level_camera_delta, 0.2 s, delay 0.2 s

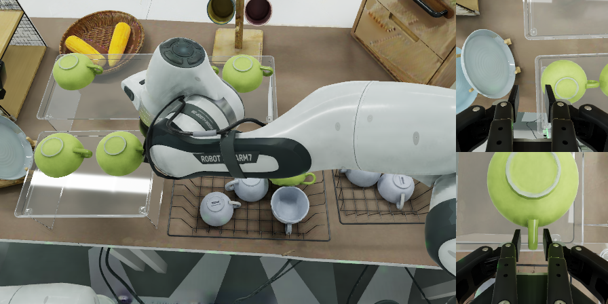R -207 703 386, -38 93 1, 1 0 100, 30. L -486 533 432, -5 100 8, 100 5 -5, 31. Camera 855, -3 88 48, 100 3 0

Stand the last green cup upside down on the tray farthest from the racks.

R545447504499501500506 L500500500500500500499
